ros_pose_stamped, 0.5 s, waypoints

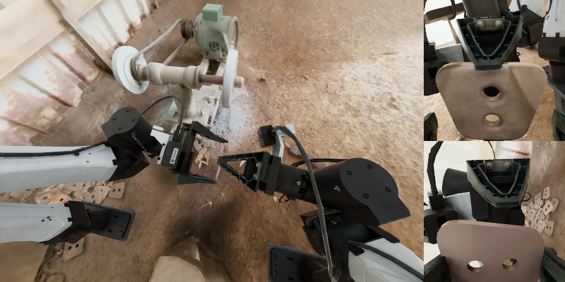R 207 -69 331, 15 99 -1, 24 -4 -97, 69. L 211 -46 322, -13 -99 0, -96 13 -26, 90. Camera 135 -74 601, 39 15 -91, 17 -98 -9
right_pose: {position: {x: 0.2073, y: -0.0692, z: 0.3306}, orientation: {x: -0.708, y: -0.035, z: -0.138, w: 0.691}}
right_gripper: {position: 0.0694}
left_pose: {position: {x: 0.2106, y: -0.0464, z: 0.3222}, orientation: {x: 0.392, y: -0.588, z: 0.531, w: 0.467}}
left_gripper: {position: 0.0896}

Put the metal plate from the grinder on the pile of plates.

right_pose: {position: {x: 0.2134, y: -0.1420, z: 0.2924}, orientation: {x: -0.736, y: 0.019, z: -0.189, w: 0.650}}
right_gripper: {position: 0.0499}
left_pose: {position: {x: 0.2170, y: 0.0054, z: 0.3176}, orientation: {x: 0.397, y: -0.589, z: 0.526, w: 0.467}}
left_gripper: {position: 0.0901}
